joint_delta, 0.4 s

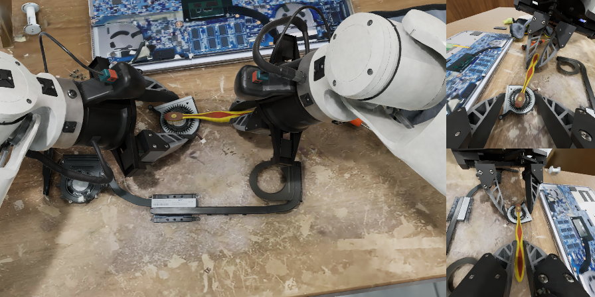R joints -57 -55 46 -91 -7 33 55, 472 -66 22, 28 51 -81, 96 -20 20, 12. L joints 53 -64 -48 -69 -7 18 -59, 488 15 10, 13 -75 -65, -98 -17 0, 53. Camera 106 19 790, 39 -7 -92, -17 -99 0

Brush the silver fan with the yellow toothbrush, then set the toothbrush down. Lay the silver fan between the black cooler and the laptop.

R502507498494499509502488 L500500500500500500500484
